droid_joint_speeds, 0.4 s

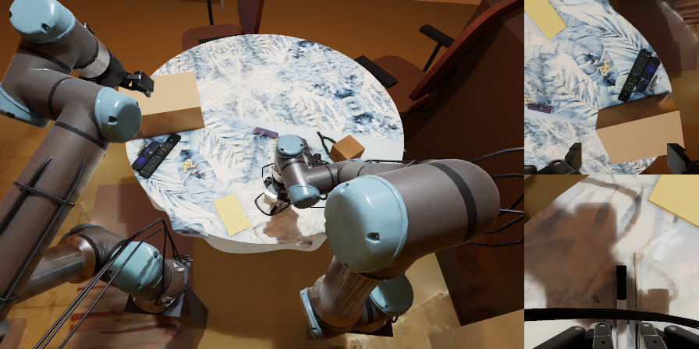R joints 110 -83 136 -143 -90 50, 320 -46 20, 0 0 -100, 49 87 0, 22. L joints 73 -125 111 -103 -82 -16, 376 366 425, 47 0 -88, -2 100 -1, 87. Camera -177 4 952, 54 2 -84, 8 -100 3

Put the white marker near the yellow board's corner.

[0.00, 0.00, 0.00, -0.01, 0.00, 0.00, 0.75, 0.00, 0.00, 0.00, 0.00, 0.00, 0.00, 0.00]
